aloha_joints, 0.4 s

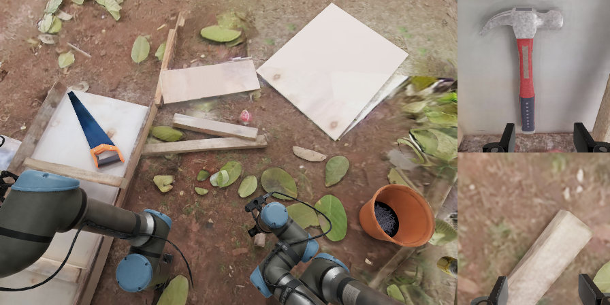R joints -33 -69 -146 -56 91 14, 252 -128 67, 0 0 -100, 68 -73 0, 69. L joints -2 -111 -81 -106 89 -1, 160 778 208, 2 -45 -90, 100 -1 3, 59. Camera 124 -15 1135, 37 8 -93, 20 -98 0
[-0.033, -1.938, -1.405, -1.853, 1.546, -0.011, 0.67, -0.574, -1.201, -2.548, -0.981, 1.594, 0.245, 0.78]

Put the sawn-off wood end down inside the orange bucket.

[-0.033, -1.938, -1.405, -1.853, 1.546, -0.011, 0.67, -0.571, -1.196, -2.558, -0.978, 1.590, 0.257, 0.78]
